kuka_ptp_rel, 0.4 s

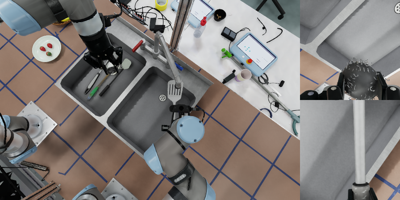R joints 81 -83 94 -102 -90 -45, 557 -323 243, 0 0 -100, 59 -81 0, 20. L joints -101 -117 -44 -119 69 -56, 562 26 430, -20 -33 -92, 73 -67 8, 39. Camera 492 -229 976, 13 12 -98, 64 -77 -1

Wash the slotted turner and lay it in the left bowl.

R: GRIP(0.0)
L: PTP_REL {A1 -7.05, A2 -4.36, A3 1.18, A4 4.42, A5 1.01, A6 -8.56}
L: GRIP(0.0)
